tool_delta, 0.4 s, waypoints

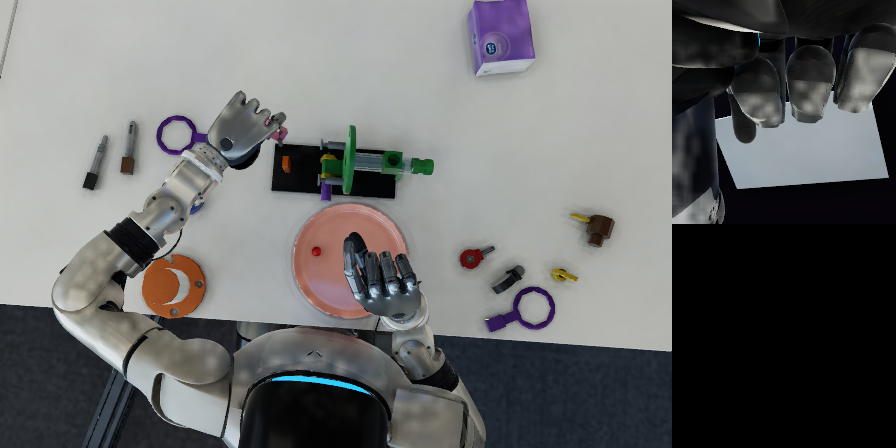R 22 608 53, -38 -14 91, 15 96 22, 40, tips -15 -71 126, -15 -124 125, -1 -82 78, 13 -84 74, 29 -88 66. L -103 766 241, 40 88 25, 62 -46 63, 19, tips 22 75 132, 19 106 131, 20 80 83, 32 82 74, 44 86 63. Camera 899, 0 99 12, 100 0 0

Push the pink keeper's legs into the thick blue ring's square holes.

R504529528463481524504t500500500i500500500r500500500 L468507485490452476481i500500500m500500500
